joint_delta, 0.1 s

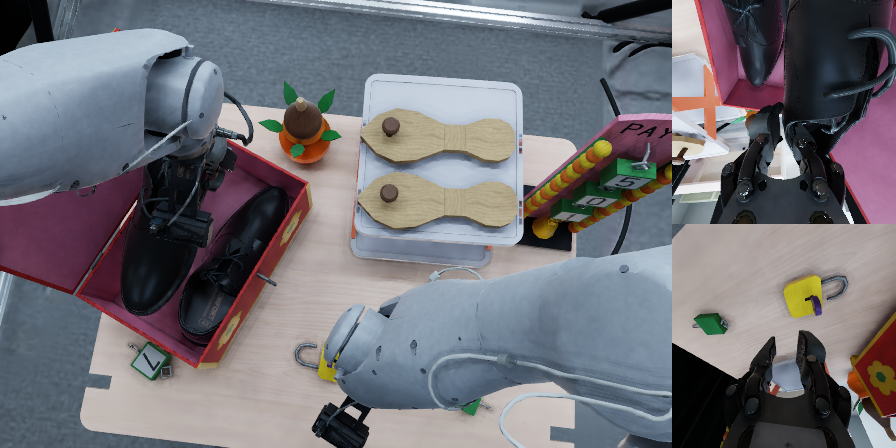R joints 31 -98 -57 -113 -41 -22 21, 240 -45 100, -2 -1 -100, 40 91 -1, 29. L joints -41 -75 64 -86 115 -21 43, 464 207 228, 3 6 -100, 10 99 6, 5. Camera 230 0 943, 24 3 -97, 12 -99 0

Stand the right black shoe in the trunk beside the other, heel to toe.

R485460515526452482482501 L500500500500500500500495
